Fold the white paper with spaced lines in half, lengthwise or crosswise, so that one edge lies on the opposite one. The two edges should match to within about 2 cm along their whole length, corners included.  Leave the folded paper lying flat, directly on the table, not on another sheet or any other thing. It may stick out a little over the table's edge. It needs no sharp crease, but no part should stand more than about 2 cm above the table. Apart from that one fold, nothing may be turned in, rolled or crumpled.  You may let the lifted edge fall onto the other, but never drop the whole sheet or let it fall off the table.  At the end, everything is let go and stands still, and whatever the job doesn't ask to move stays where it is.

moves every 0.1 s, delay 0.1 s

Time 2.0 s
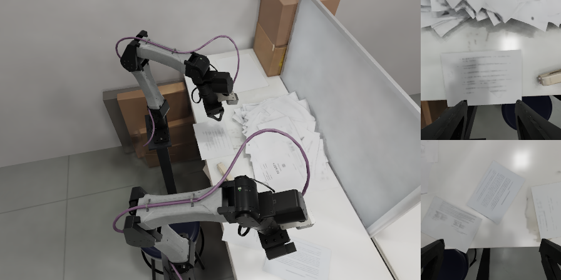C553 R544682312546588510519501402090 L505716440528596504517499401046

L502523481501495502491
L503524480501495501491
L502532475501496503495
L500527483501496503500
L501526486501496502500
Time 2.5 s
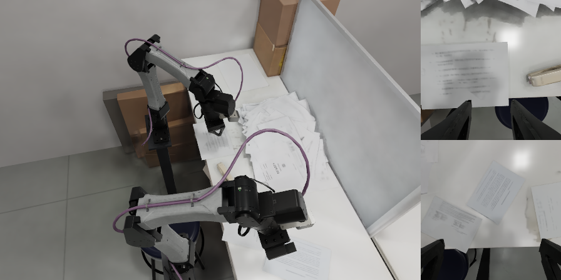C553 R544682312546588510519501402090 L505727429523597504517500402038

L501525487500496501500
L500528486501497502500
L499527488501497503500
L500521491501498502500
L499517494
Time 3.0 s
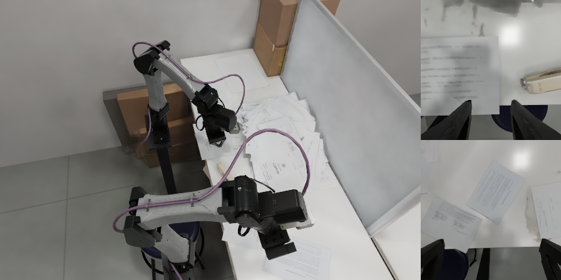C553 R544682312546588510519501402090 L506737423521598504519500402038

L498515497500498502500
L497514499501498502500
L496513499501498503500
L495513500501499503500
L495514500501499503500
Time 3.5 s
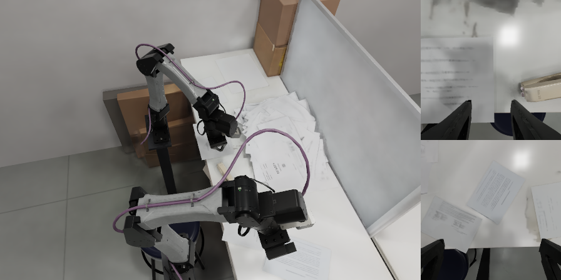C553 R544682312546588510519501402090 L507741422521598504521500402038

L494514500501499503500
L494511500501499503500
L494507500501500503500
L494505501501500503500
L494505501501500503500
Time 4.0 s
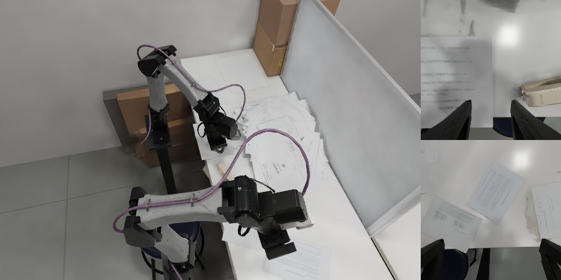C553 R544682312546588510519501402090 L507744421521598504521499402038

L494505501501500503500
L494505502502500503500
L494504502502500503500
L494503502
L496502502
L497501502
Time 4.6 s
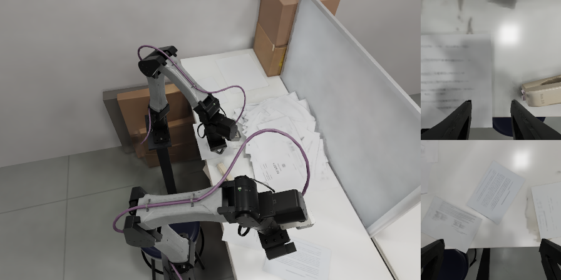C553 R544682312546588510519501402090 L506745421520598504520500402038

L498500502
L498500502
hold
hold
hold
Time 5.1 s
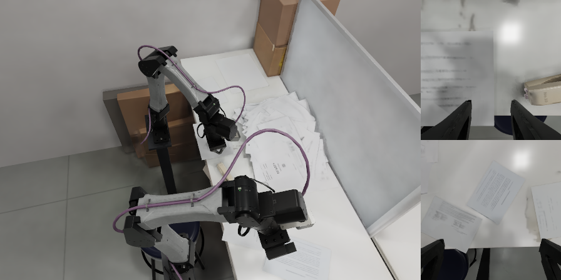C553 R544682312546588510519501402090 L505745421518598505521501402038

hold
L500509500
L500519500
L501526500
L504528497
L508521495497499496500
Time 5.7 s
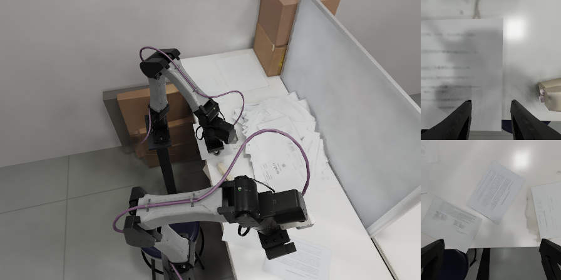C553 R544682312546588510519501402090 L503751423514599507521504402038

L510515493497499495500
L511511493497499495500
L510511493497499496500
L508511495498500497500
L507509496498500497500
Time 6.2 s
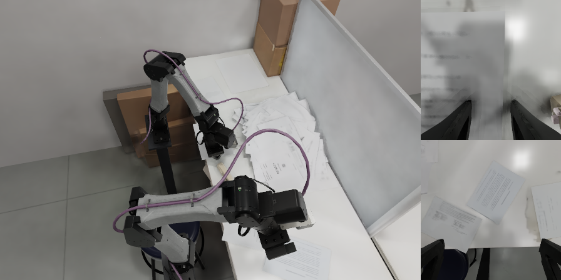C553 R544682312546588510519501402090 L503757423515599507522503402038

L507510496498500497494
L507511496498500497494
L506511496498500497465
L506511495498500498468
L503511499499500499485
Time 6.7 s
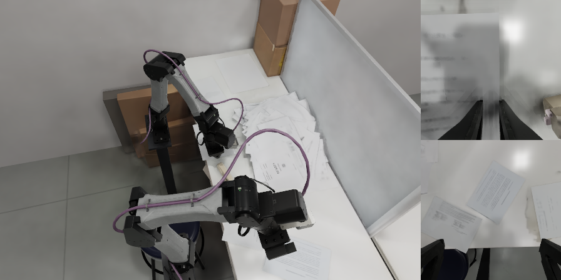C553 R544682312546588510519501402090 L504757421518598505521501402012

L502510502500499500492
L501510503501499500492
L501510503501499500492
L501500503498500500492
L501490502495500499492
L501480502489500498493
L502470501484500496493
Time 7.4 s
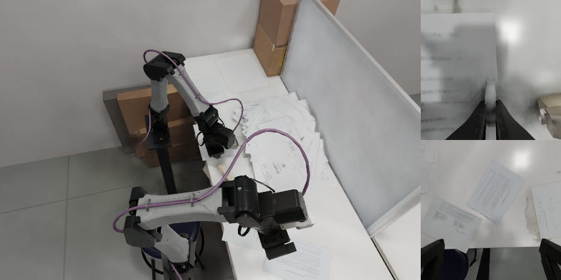C553 R544682312546588510519501402090 L504757421518598502522498402008

L504472499486501495493
L505480496491502496493
L503491495495503498493
L502496498498502499493
L503496499
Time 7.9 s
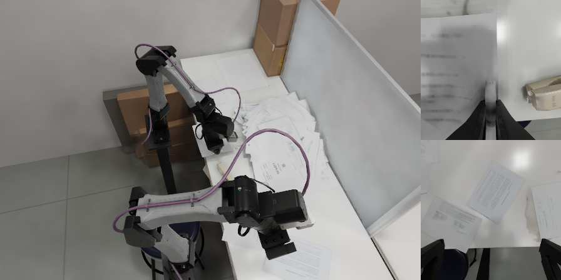C553 R544682312546588510519501402090 L504751421520598491523487404008

L503496499
L503496499
L503496500
L504496500
L503497500
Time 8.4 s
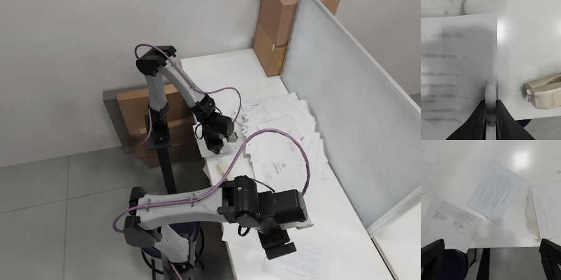C553 R544682312546588510519501402090 L504750421520597490522486403008

L502498499
L502499499
L502499499
hold
L501499499
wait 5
L500489500493500499493
L500479500486500497493
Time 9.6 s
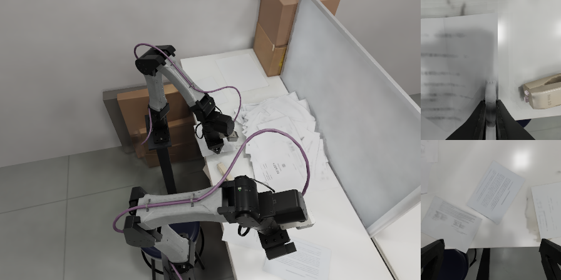C553 R544682312546588510519501402090 L505749421521597489521485404008

L499471506481500496493
L497470509479501495493
L494476511479503497493
L491481511479505497493
L491485511479506498493
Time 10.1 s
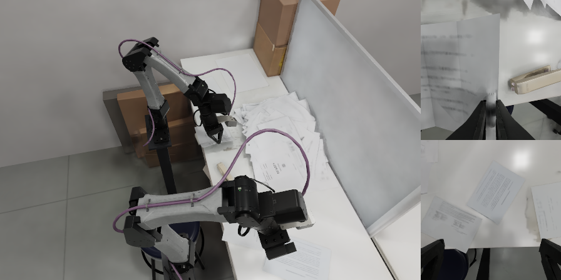C553 R544682312546588510519501402090 L505738427530590470524462411008

L490487510479506497493
L491488510479506496493
L490489510478507496493
L490489510478507495493
L490490510477508495493
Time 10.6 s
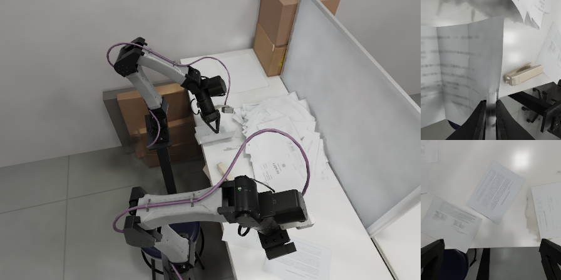C553 R544682312546588510519501402090 L504733436536579450523441423008

L488492510477508495493
L488493510477508495493
L487497509476508495493
L486498509475508495493
L486499510475508494493
